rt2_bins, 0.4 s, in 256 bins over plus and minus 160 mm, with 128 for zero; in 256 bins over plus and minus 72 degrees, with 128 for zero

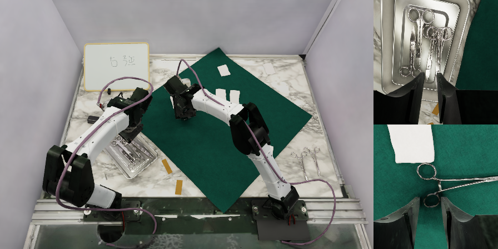R 403 44 19, 45 7 -89, 15 -99 1, 34. L 252 250 110, 27 38 -89, 80 -60 -1, 22. Camera -172 45 946, 49 -1 -87, -1 -100 1

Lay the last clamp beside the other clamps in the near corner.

0 128 128 128 128 128 129 195 128 128 128 128 128 128 193
